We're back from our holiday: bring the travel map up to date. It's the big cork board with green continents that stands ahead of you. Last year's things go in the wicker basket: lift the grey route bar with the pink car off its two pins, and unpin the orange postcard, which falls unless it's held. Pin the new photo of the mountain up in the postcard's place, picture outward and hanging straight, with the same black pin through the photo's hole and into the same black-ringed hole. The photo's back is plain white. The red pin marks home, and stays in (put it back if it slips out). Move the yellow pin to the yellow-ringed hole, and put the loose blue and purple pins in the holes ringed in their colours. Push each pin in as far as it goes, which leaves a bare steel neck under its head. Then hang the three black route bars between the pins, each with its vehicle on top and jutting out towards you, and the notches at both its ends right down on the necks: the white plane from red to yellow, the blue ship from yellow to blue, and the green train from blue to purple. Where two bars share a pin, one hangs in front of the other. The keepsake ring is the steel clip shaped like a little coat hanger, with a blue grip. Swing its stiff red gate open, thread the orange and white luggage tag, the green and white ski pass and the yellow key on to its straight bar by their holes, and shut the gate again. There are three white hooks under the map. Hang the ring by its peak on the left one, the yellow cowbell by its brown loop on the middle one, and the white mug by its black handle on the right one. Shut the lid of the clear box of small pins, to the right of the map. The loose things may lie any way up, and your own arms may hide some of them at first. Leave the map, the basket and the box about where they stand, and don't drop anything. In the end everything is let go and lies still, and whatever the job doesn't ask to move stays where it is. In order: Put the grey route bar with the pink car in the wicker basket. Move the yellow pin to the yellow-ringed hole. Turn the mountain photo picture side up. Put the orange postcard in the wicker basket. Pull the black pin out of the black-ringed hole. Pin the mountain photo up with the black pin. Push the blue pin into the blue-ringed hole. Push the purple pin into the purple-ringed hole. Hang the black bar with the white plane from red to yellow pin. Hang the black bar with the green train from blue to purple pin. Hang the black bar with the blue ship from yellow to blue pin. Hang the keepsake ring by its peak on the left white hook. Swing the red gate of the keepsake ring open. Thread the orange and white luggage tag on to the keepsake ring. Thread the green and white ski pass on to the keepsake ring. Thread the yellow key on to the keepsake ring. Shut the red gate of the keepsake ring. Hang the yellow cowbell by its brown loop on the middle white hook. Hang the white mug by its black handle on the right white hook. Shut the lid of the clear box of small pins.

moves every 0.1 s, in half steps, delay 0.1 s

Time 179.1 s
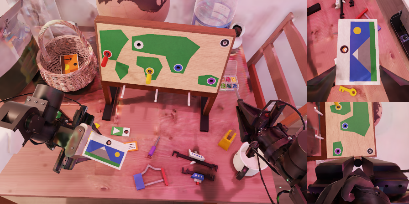C559 R549626328463526589509405531013 L465665315551586507537471588067

L557464553527498502490
L535474538519498500490
L536478536519496500490
L547478545522496502490
L562472556527498502490
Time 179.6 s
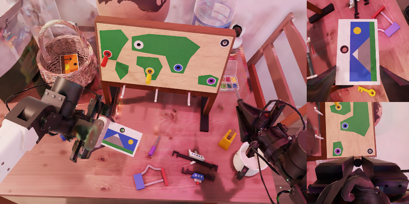C559 R549626328463526589509405531013 L473661322548586518538461584067

L539480540519498500490
L540482538517496499490
L550480545520496498490
L564476553524498498490
L543478538518496497490
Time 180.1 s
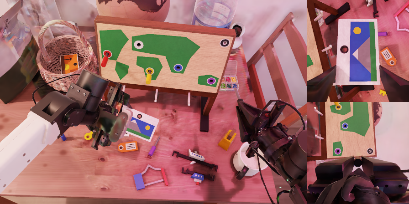C559 R549626328463526589509405531013 L486658333545583532540449577067

L543480538518496497490
L553478544521496496490
L568476550524498496490
L545478534516498496490
L545478534518496494490
